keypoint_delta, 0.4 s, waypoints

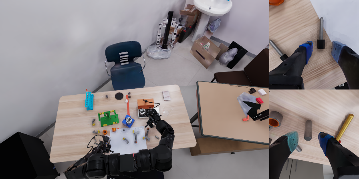R 139 1217 336, 15 97 -21, 81 0 59, 32. L -248 1239 190, 18 90 39, 91 0 -41, 29. Camera 1251, -2 87 50, 100 2 0

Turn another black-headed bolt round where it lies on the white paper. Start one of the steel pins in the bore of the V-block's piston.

R501501498525501520473501483 L500500500473501511525501487
